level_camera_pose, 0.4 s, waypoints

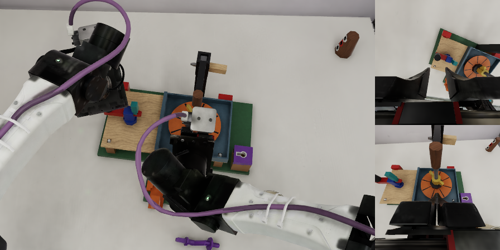R 45 736 333, 11 34 93, 99 -1 -12, 0. L -141 693 388, -10 85 52, 97 -4 25, 45. Camera 863, 4 90 44, 100 -4 0
R511684333511534593599499488000 L465673347490585552597496525045

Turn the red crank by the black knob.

R512684334511534593599500488000 L465675349487587548596500527045
